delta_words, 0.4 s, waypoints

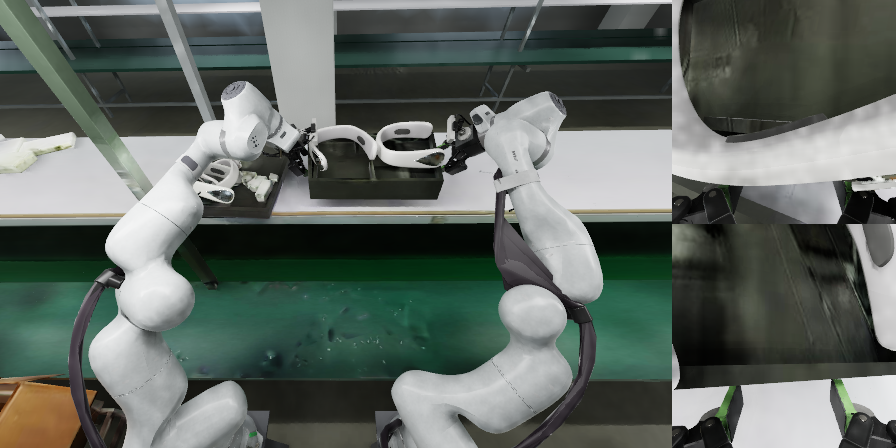R 339 543 770, -52 75 42, 14 -42 90, 79. L -108 544 759, 40 85 34, 8 34 -94, 78. Camera 1078, -1 75 66, 100 2 0

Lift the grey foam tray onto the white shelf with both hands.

R left 35 down 14 away 19 tipnear 1 ccw 3 tipleft 2 close 1 L right 37 down 14 away 26 cw 3 tipright 4 open 1
